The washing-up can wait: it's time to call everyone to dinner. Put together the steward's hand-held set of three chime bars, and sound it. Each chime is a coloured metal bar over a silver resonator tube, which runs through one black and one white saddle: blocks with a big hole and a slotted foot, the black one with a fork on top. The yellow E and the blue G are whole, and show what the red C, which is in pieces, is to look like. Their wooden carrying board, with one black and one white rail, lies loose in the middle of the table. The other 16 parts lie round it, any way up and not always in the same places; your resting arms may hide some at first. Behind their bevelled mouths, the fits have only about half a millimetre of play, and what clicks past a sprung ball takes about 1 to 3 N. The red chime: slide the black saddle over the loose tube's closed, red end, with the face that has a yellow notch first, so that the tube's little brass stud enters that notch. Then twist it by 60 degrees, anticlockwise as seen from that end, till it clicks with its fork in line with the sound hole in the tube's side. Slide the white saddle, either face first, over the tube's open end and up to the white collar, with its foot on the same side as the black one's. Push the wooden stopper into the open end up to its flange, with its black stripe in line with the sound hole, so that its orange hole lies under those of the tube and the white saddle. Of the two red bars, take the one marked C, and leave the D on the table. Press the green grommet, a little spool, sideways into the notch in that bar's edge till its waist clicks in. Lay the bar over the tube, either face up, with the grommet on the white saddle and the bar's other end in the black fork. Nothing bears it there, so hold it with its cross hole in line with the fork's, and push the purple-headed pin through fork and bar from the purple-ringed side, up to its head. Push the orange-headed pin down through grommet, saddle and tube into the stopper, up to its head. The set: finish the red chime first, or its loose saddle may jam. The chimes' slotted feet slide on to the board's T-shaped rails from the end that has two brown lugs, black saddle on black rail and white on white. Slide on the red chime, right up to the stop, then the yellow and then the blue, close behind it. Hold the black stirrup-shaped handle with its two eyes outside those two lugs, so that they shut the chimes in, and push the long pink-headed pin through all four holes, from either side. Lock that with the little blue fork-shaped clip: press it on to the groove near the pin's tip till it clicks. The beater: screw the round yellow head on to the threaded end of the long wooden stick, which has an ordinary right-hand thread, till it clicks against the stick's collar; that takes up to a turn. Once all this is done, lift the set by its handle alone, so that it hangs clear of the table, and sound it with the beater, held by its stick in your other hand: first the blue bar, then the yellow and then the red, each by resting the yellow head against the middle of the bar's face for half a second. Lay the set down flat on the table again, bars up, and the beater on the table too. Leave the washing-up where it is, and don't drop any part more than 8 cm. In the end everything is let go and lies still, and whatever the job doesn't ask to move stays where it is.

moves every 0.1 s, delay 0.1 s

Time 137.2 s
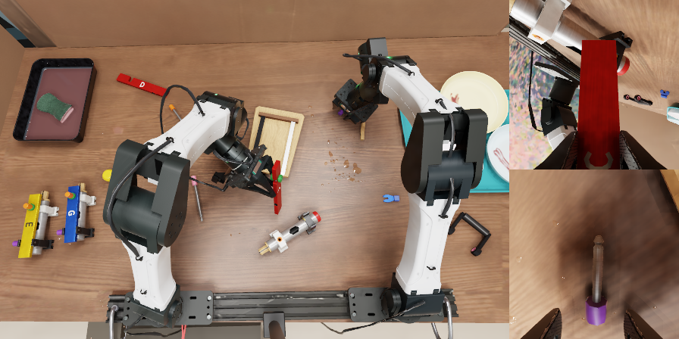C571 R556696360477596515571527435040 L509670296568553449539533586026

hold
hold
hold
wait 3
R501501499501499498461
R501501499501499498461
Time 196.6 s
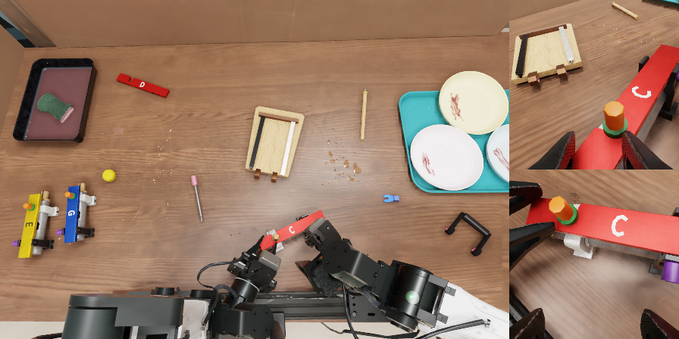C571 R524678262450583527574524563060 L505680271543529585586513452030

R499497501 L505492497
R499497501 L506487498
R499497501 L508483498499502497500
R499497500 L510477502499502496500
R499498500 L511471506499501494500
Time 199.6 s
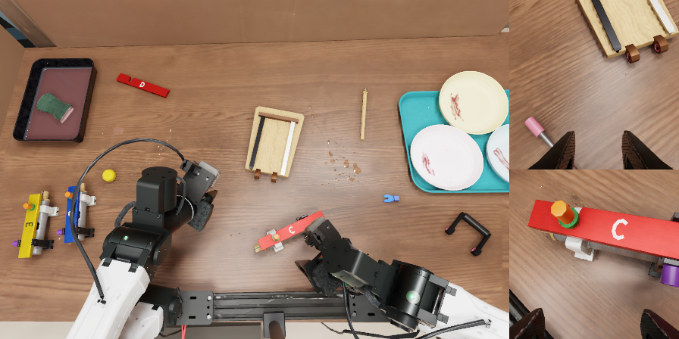C571 R524677262450582527574524563060 L472667298537575555584500445030

L504478509505503498500
L505479508506503498500
L505479508506502497500
L505479508506502497500
L505479507505502497500
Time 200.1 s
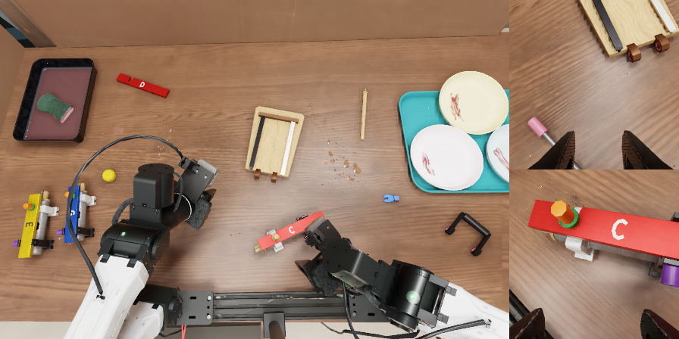C571 R524677262450582527574524563060 L471667299537575555583500444030

L504482506505502498500
L503489503503501499500
L501495501
L501497501
L501498500
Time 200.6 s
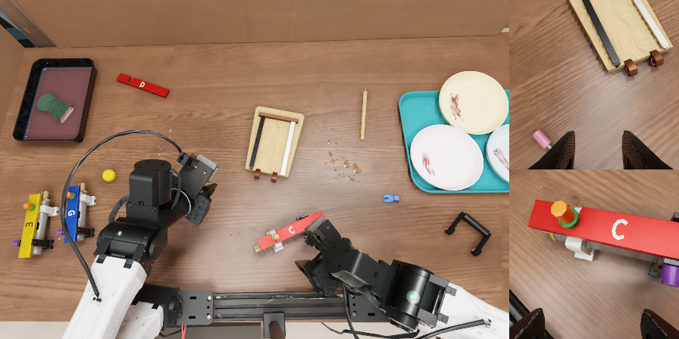C571 R524677262450582527574524563060 L472662300540572557582500443030

hold
hold
hold
hold
R502499503499502497469
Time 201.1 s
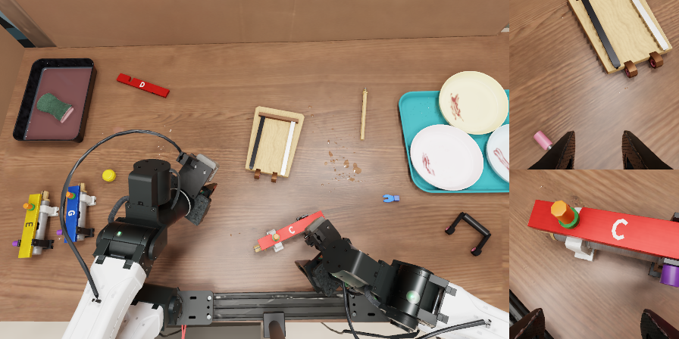C571 R524677262450582527574524563060 L472662300540572557582500443030

R504497506499504495469
R506495511498506491485
R509494516497509487500
R510493519496511485500
R510493519497511485500
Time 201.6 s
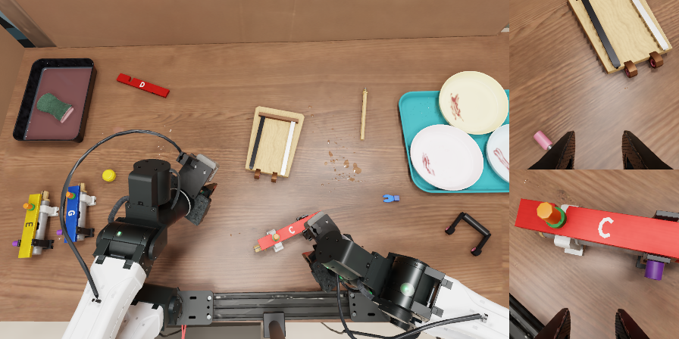C571 R526675264461589525579519558029 L472662300540572557582500443030

R509494517498510488500
R509496515499509489500
R508496514500508491500
R508498513500507491500
R509498512500507491500
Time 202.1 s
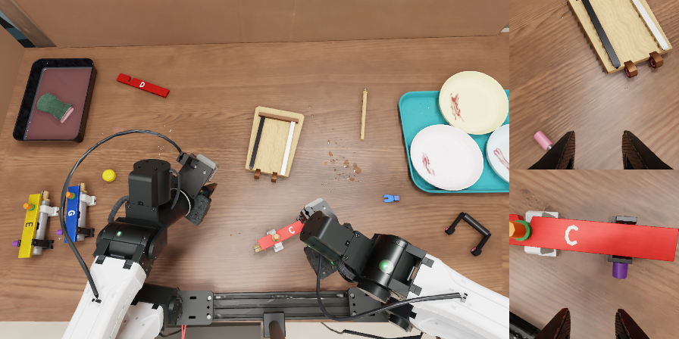C571 R528673268479595522587508549029 L472662300540572557582500443030

R508499510501506493500
R507499510501506493500
R508499509500506493500
R507500508500505494500
R505501507501503496500
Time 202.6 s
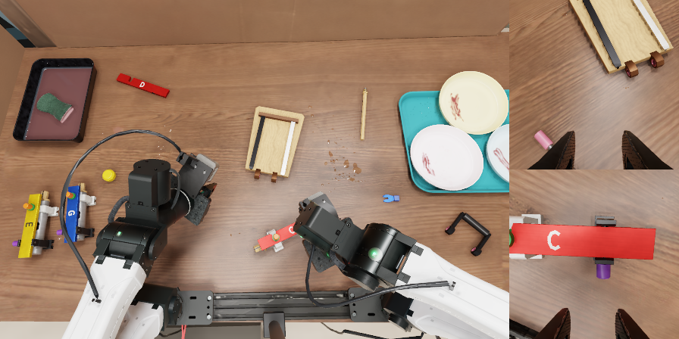C571 R530672271487597521589502545029 L472662300539572558582501443030

R505502505502502497500
R505502505502502497500
R505502504501502497500
R505502504501502497500
R504502503
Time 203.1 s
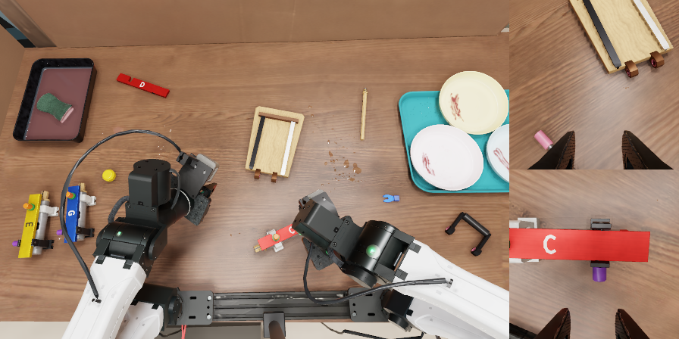C571 R530672272489597521590501544029 L472662300539572558582501443030

R502501503
hold
hold
hold
hold
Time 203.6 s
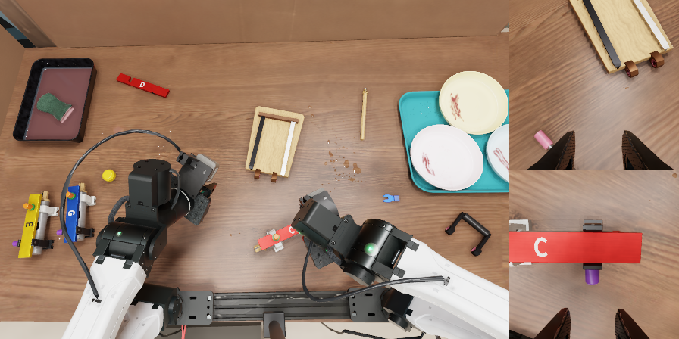C571 R531672272491597522591499543029 L472662300539572558582501443030

R499505500
R498510501500500501500
R498519502
R499525501
R505530497497499498500
R506528496497499498500
R505524496497499498500
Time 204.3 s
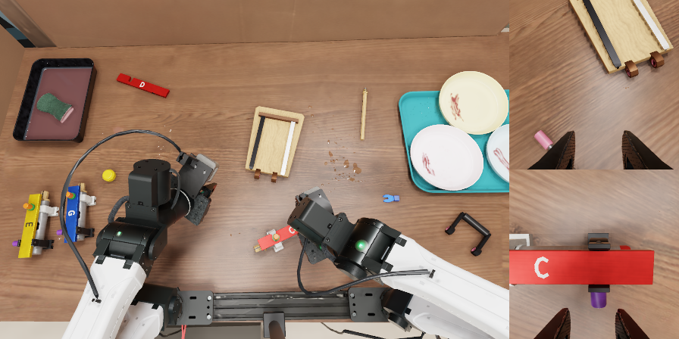C571 R529677275489596524591500541029 L472662300539572558582501443030

R505521495497498498500
R505520495497498498500
R505518494498498499500
R505518494497497498500
R505518494497497498500
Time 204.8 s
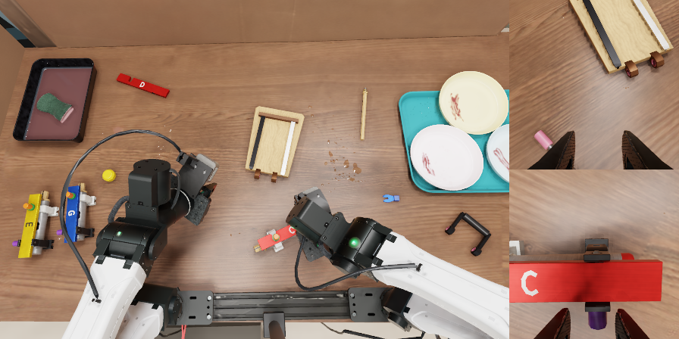C571 R528681276489596524592500540029 L472662300539572558582501443030

R505517494497497498500
R505514492497497498500
R506513492497497498500
R506513492497497498500
R506512492497497498500
R506513492497497498500
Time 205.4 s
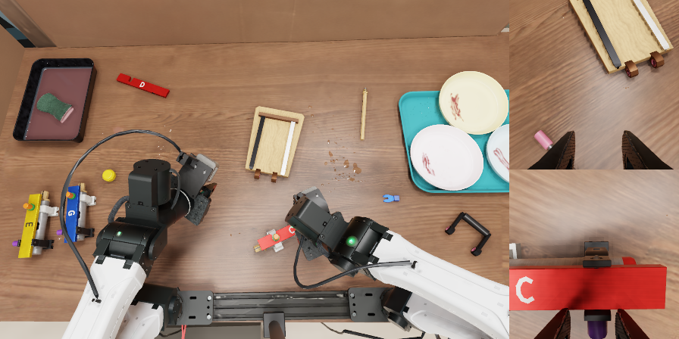C571 R528682277489596524591500541029 L472662300539572558582501443030

R506512491497498498500
R506512491497498498500
R506512491497498498500
R507513491497498498500
R507514490496498498500
R509516489496497497500
R510518487495497497500
R511520486495497496500
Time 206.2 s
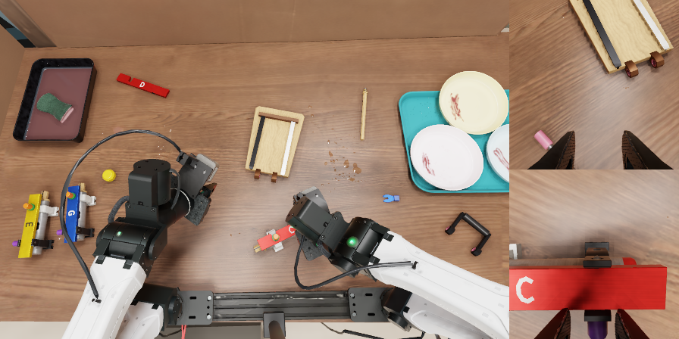C571 R528682277488596525591501541029 L472662300539572558582501443030

R511522486494497496500
R512523485494496495500
R512522485493496495500
R512521485494497495500
R512520485494497495500
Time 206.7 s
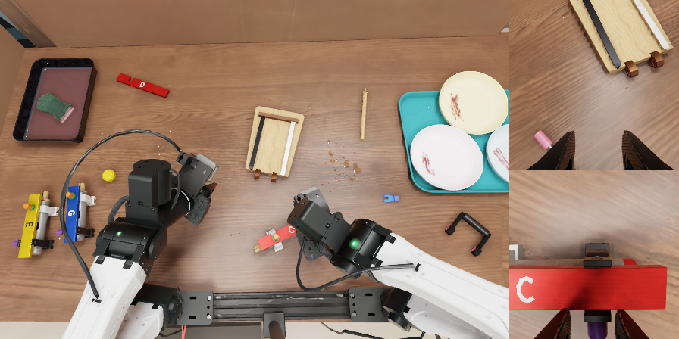C571 R528682277487596526591501542029 L472662300539572558582501443030

R512521485494497495500
R512521485493497495500
R512520485493497495500
R512520485493497495500
R512520485494497495500
R510517488495498496500
R507514491496498498500
R509517489495497497500
R510520487494497495500
R511522486493497495500
R512522486493497495500
R512523485493497495500
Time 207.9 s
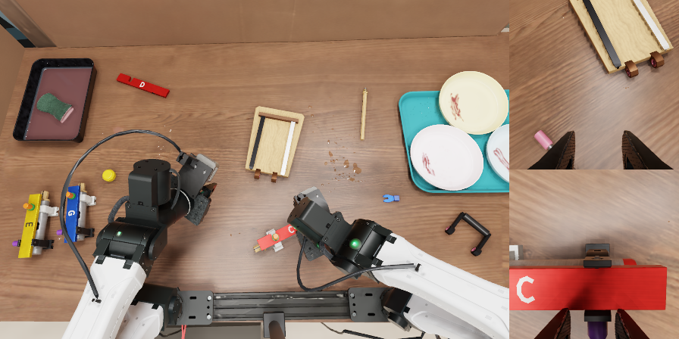C571 R528682277486595527591501542029 L472662300539572558582501443030

R512522485493497495500
R513522485492497494500
R513522485492497494500
R512522485493497495500
R512522485493497495500
R513522484492497494500
R513522484492498494500
R512522485493498495500
R509512487495498496500
R506501489497498498500
R508490486497498498500
R509481484497498498500
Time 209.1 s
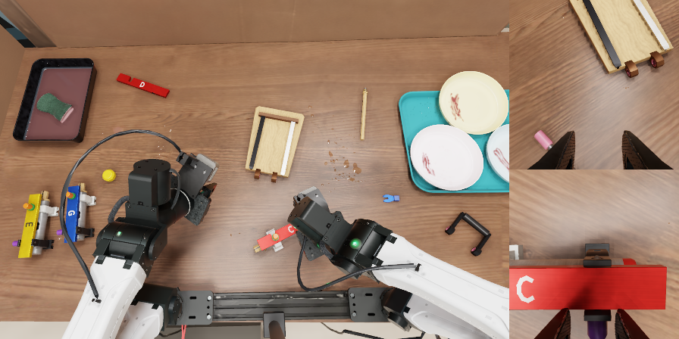C571 R529683276488596525590500543029 L472662300539572558582501443030

R501472488499498502500
R494468491500497504500
R494478492498497503500
R496488493497497502500
R495492494498498502500
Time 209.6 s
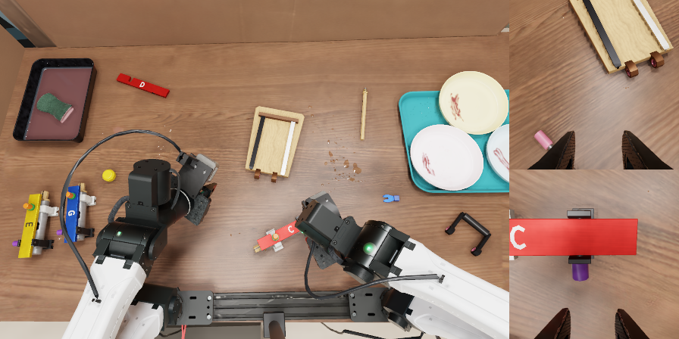C571 R534676272493598521590497544029 L472662300539572558582501443030

R494493496499498503500
R493493497499498503500
R493493497499498503500
R492494497499498503500
R493494497500498503500
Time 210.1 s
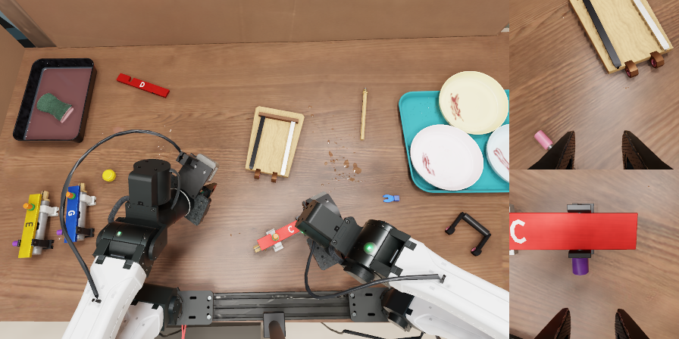C571 R534676271493598520590497544029 L472662300539572558582501443030

R494496497500498503500
R496497498
R498497499
R498498500
hold
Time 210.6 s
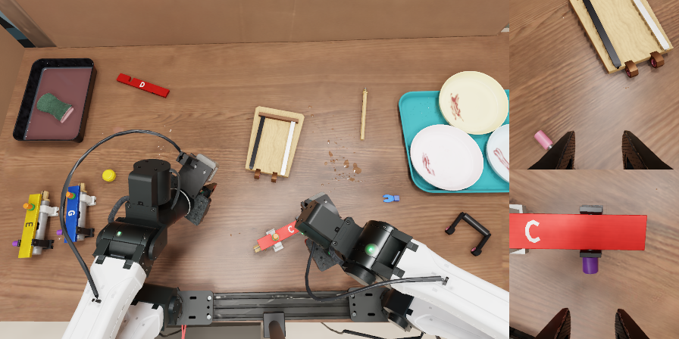C571 R532675271491598519589500545029 L472662300539572558582501443030

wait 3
R499507504
R497514509502501500500
R499514508
R504520505500501497500
R506524504499501496500
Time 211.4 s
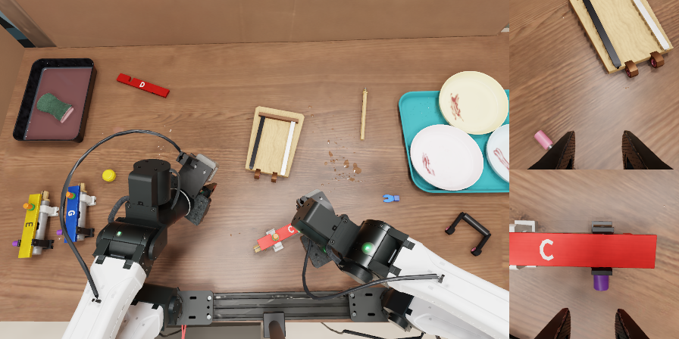C571 R529675273487597522589502546029 L472662300539572558582501443030

R508527503499501495500
R510526502499501495500
R511523502499501495500
R512519502499501495500
R512519501499501495500
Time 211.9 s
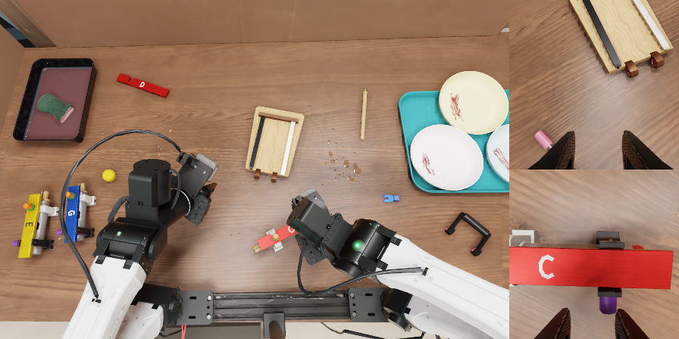C571 R527679274486596522589502546029 L472662300539572558582501443030

R512520501499502495500
R512522501498502495500
R513521500498502495500
R513518500498501495500
R513516499498501495500
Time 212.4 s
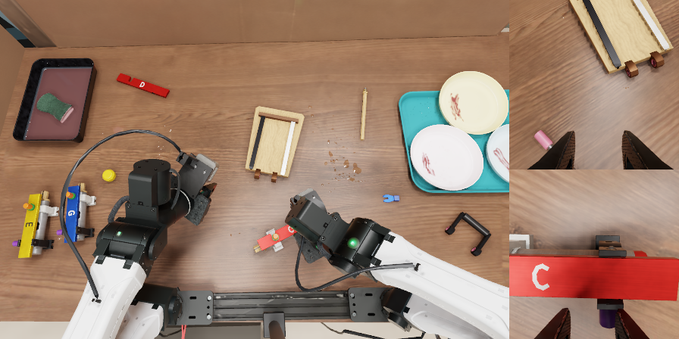C571 R527681275486596523589502546029 L472662300539572558582501443030

R513516498498501495500
R513516498498501495500
R514516498498502495500
R514516497498501495500
R514516497498501495500
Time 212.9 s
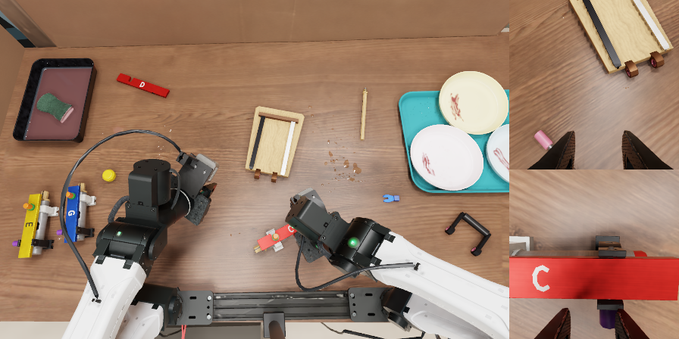C571 R526681276485596523589502546029 L472662300539572558582501443030

R514516497498502495500
R514516497498502494500
R514516496497502494500
R512506496498500495500
R511496496499499496500
R511500498499499496500
R507503502
R504505505
R504505504
R505509502
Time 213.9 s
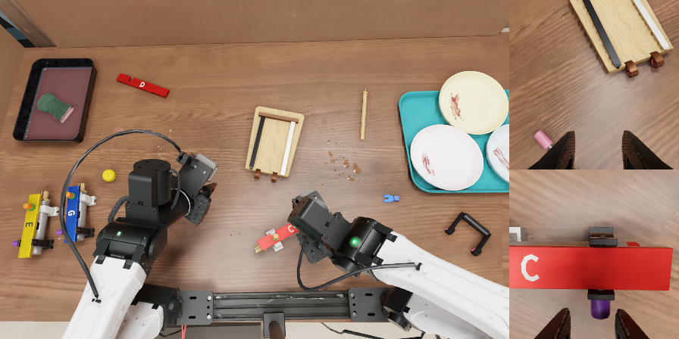C571 R528682275488597522588501547029 L472662300539572558582501443030

R506512501
R506515501499500497500
R507513500499500497500
R507510499499500497500
R508508499
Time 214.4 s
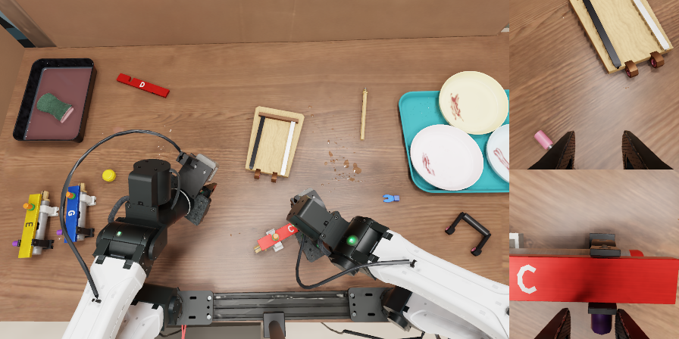C571 R528684276487597522588501548029 L472662300539572558582501443030

R507507499
R507507499
R507507499
R506506500
R504504500
R502502500
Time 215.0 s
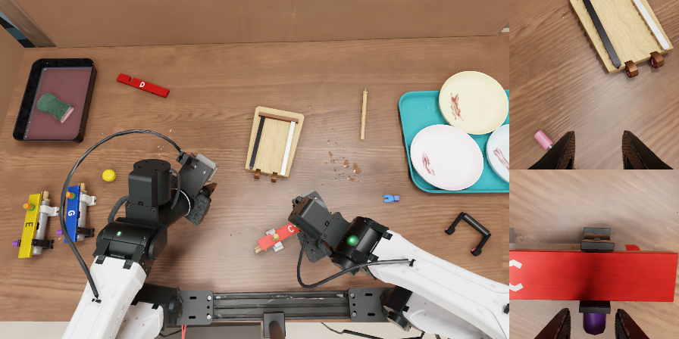C571 R529685276489597521588500548029 L472662300539572558582501443030

hold
hold
hold
R500500501500500500472
R500500501500500500472
R500500501500500500490
